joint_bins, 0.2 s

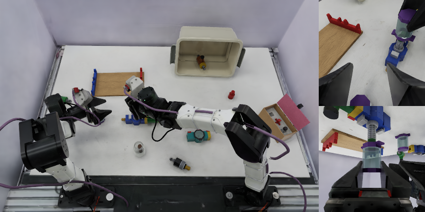R joints 56 113 78 3 10 5, 324 137 126, 61 61 -50, -72 70 -1, 34. L joints 20 94 28 43 77 21, 333 254 113, 53 -84 -9, -85 -53 0, 51. Camera -184 49 954, 52 -1 -85, -1 -100 1

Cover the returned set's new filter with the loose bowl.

128 130 126 131 128 128 0 128 128 128 128 128 128 138
